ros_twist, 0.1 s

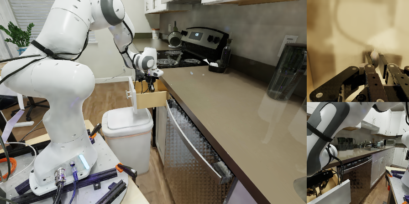R 593 294 -155, 0 0 -100, 43 90 0, 16. Camera -23 -494 352, 55 68 -49, 78 -63 0

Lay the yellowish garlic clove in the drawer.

twist: {linear: {x: 0.000, y: 0.000, z: 0.000}, angular: {x: 0.00, y: 0.00, z: 0.00}}
gripper: {position: 0.004}
